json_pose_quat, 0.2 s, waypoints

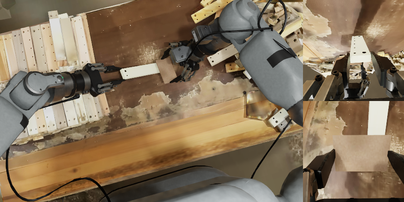R 397 -117 75, -5 58 -81, 100 10 0, 75. L 414 19 97, 8 -78 -62, 99 11 0, 30. Camera 136 4 1257, 15 -4 -99, -26 -96 0
{"right": {"position": [0.397, -0.117, 0.075], "rotation": [0.226, -0.638, -0.706, -0.208], "gripper": 0.075}, "left": {"position": [0.414, 0.019, 0.097], "rotation": [0.326, 0.601, 0.668, -0.293], "gripper": 0.030}}

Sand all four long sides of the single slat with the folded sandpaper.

{"right": {"position": [0.424, -0.096, 0.069], "rotation": [0.246, -0.632, -0.699, -0.225], "gripper": 0.035}, "left": {"position": [0.413, 0.018, 0.097], "rotation": [0.325, 0.602, 0.668, -0.293], "gripper": 0.000}}
